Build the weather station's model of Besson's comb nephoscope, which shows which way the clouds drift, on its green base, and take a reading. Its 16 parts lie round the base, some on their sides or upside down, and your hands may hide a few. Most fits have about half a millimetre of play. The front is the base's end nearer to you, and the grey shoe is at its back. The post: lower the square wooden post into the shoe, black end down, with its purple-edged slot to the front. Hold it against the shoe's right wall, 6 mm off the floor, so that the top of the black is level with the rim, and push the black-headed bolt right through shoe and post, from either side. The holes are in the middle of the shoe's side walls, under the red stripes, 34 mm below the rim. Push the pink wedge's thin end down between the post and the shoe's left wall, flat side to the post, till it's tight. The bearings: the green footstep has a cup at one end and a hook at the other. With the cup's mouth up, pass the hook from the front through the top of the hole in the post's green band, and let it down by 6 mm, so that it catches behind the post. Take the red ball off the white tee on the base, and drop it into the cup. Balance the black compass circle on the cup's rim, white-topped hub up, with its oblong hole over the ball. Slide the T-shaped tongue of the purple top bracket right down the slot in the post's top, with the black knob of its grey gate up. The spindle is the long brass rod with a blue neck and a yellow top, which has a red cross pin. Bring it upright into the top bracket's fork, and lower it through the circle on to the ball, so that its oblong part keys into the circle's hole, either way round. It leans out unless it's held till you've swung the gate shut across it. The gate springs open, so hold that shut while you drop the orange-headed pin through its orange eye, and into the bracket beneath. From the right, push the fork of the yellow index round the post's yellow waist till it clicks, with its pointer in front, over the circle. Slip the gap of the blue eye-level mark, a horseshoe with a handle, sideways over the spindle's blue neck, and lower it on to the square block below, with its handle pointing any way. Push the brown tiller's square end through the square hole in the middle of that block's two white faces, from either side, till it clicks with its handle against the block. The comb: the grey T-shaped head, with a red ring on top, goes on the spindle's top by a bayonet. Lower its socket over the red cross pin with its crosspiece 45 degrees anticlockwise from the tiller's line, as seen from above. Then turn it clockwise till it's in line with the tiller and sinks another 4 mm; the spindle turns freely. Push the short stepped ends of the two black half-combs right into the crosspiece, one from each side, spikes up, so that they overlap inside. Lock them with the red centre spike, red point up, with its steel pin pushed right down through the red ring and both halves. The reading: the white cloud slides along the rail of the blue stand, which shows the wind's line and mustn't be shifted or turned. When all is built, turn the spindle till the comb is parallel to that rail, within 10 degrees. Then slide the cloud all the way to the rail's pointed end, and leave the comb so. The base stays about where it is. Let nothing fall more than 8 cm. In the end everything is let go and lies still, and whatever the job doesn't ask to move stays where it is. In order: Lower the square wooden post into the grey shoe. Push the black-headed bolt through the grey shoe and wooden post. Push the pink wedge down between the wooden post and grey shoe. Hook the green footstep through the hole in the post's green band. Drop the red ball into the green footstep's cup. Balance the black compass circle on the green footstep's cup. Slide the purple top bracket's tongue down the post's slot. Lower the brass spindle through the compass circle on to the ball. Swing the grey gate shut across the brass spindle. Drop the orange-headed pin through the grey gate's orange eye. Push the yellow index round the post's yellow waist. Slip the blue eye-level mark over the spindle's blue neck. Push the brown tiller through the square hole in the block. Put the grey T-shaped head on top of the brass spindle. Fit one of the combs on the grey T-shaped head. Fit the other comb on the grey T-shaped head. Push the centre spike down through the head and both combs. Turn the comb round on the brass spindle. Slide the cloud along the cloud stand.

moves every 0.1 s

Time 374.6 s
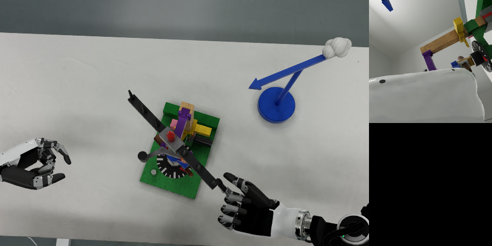C572 R519687279446491584453585478022e618654217 L444683284598494480521532592023e380632216

R486507479482500514500
R486506480482500514500e498507500
R486503482482500515500e498506501
R487497486484501515500
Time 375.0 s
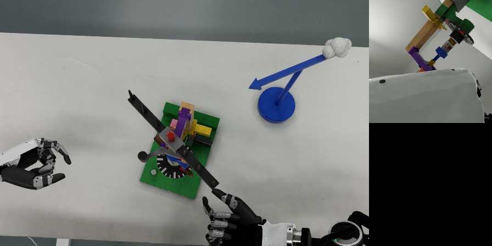C572 R513688271447501585435564459022e617658216 L444683284598494480521532592023e380632216

R487496487484501515500
R488495488484501516500
R489494491484502517500
R490493492484503517500
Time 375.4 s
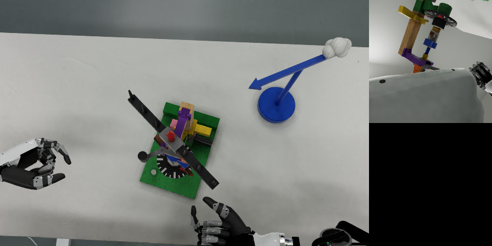C572 R508684267448507585421535449022e615664215 L444683284598494480521532592023e380632216

R492492494485503517500
R493491496486503518500
R495491499486504518500
R496491501485504518500
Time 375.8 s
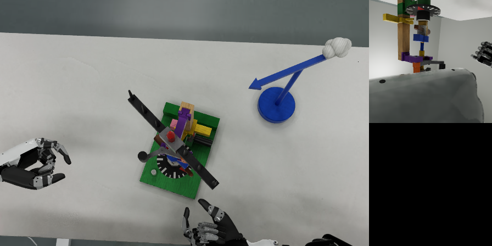C572 R505680266450511586414502450022e612671212 L444683284598494480521532592023e380632216

R498491503486505518500
R500491505487506518500
R503493506487506518500
R504493508487507518500e486523481
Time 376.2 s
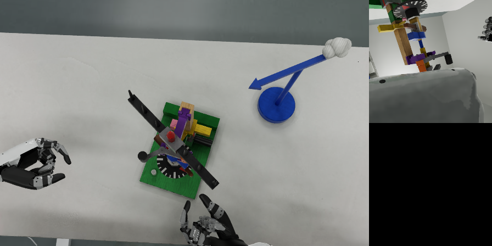C572 R506675269455514588413469460022e609678208 L444683284598494480521532592023e380632216

R502497505492504510500e490516485
R499502499497500503500
hold
hold
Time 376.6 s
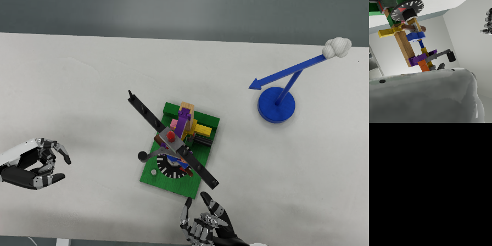C572 R506675269455515588415463463022e606682205 L444683284598494480521532592023e380632216

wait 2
R504497504496504507500
R507495509491507514500
R506497508491506513500
R504497505493505510500e485515482
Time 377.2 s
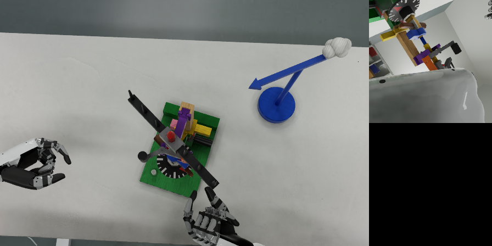C572 R509673272460517590419447474022e603686202 L444683284598494480521532592023e380632216

R502493505496503506500e488513484
R499490503497501503500
R499487504
R498487503
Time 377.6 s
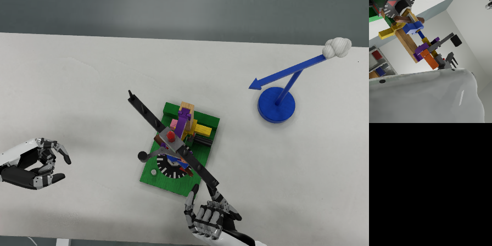C572 R509669274461518590421443478022e600689199 L444683284598494480521532592023e380632216

R499491502e495504496
R500496501e495504495
hold
hold
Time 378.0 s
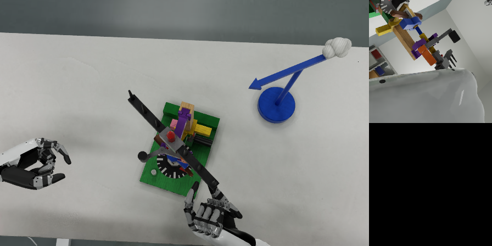C572 R509667275461518590421443477022e599689199 L444683284598494480521532592023e380632216

hold
R501500501
R503500503
R505500505
R506500506e498502495
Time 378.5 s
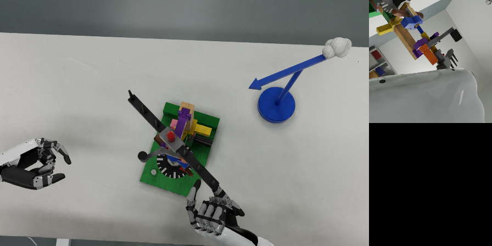C572 R510667276461518590421443477022e600689199 L444683284598494480521532592023e380632216

R508500508e497502495
R508502508
R511501513
R514500517
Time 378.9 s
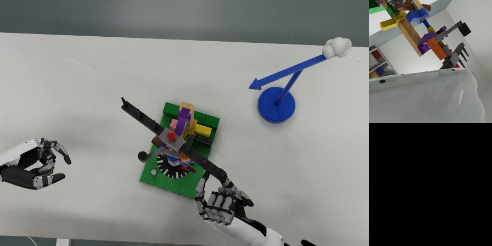C572 R514667279461518590422442477022e599689199 L444683284598494480521532592023e380632216

R513500520e500500507
R511500522e497502508
R507500523
R506499525
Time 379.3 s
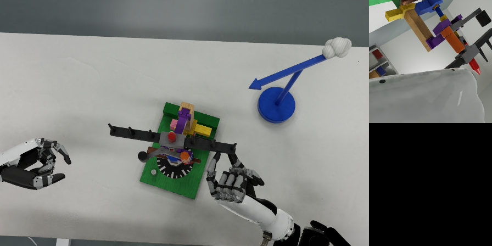C572 R519668289461519590421442478022e599689203 L444683284598494480521532592024e380632216

R503498523
R500498520
R499498516
R499497513
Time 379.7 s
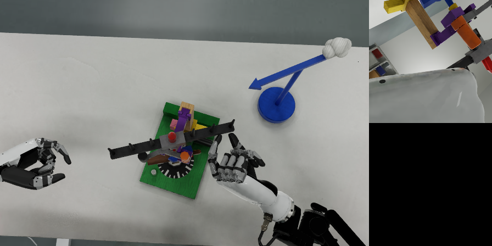C572 R520668296461518590421443477022e598689209 L444683284598494480521532592024e380632216

R498498511
R498498509
R498498508
R498499507
